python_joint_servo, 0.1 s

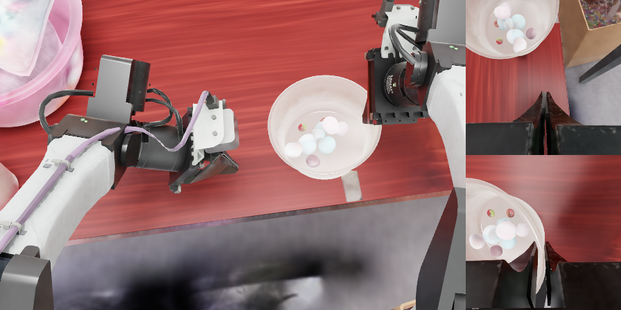R joints -7 97 68 -39 -16 -9, 356 -194 84, 40 23 -89, 13 -97 -20, 8. L joints -10 87 48 -26 60 60, 268 8 104, 6 -89 -45, -100 -7 1, 0. Camera -8 -8 860, 36 2 -93, 1 -100 -2
right.servo_j([-0.129, 1.692, 1.194, -0.685, -0.284, -0.158])
right.gripper.move(0.008)
left.servo_j([-0.175, 1.511, 0.835, -0.452, 1.052, 1.055])
left.gripper.move(0.000)

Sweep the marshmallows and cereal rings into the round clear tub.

right.servo_j([-0.109, 1.751, 1.185, -0.631, -0.282, -0.139])
right.gripper.move(0.000)
